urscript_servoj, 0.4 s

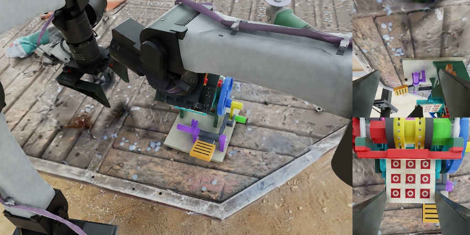R joints 62 122 114 -70 40 71, 286 56 149, 64 -15 -75, -23 -97 0, 69. L joints -3 100 88 -77 0 -80, 311 245 143, 1 0 -100, 97 -24 1, 85. Camera -82 1 558, 61 15 -78, 15 -99 -8
servoj([1.0743, 2.1270, 1.9979, -1.2210, 0.6956, 1.2335]) # right
rq_move(53) # right
servoj([-0.0576, 1.7467, 1.5320, -1.3505, 0.0050, -1.3884]) # left
rq_move(5) # left

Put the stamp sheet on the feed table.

servoj([1.0531, 2.1333, 1.9996, -1.1896, 0.7090, 1.2012]) # right
rq_move(84) # right
rq_move(7) # left
